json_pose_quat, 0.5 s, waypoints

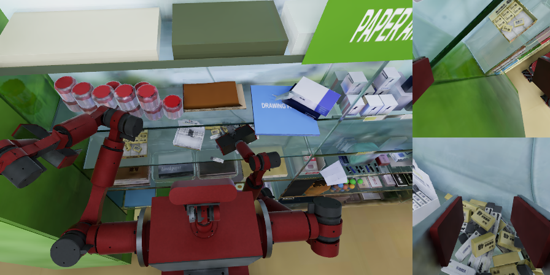R 475 -134 113, 87 23 -44, 34 -92 19, 42. L 298 454 330, 56 1 -83, -52 -77 -37, 92. Camera -160 4 1051, 53 -3 -85, -6 -100 0
{"right": {"position": [0.475, -0.134, 0.113], "rotation": [0.011, -0.826, -0.197, -0.527], "gripper": 0.042}, "left": {"position": [0.298, 0.454, 0.330], "rotation": [0.106, -0.900, 0.323, -0.273], "gripper": 0.092}}

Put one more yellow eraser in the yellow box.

{"right": {"position": [0.434, -0.228, 0.098], "rotation": [-0.037, -0.847, -0.128, -0.515]}, "left": {"rotation": [0.106, -0.900, 0.323, -0.274]}}
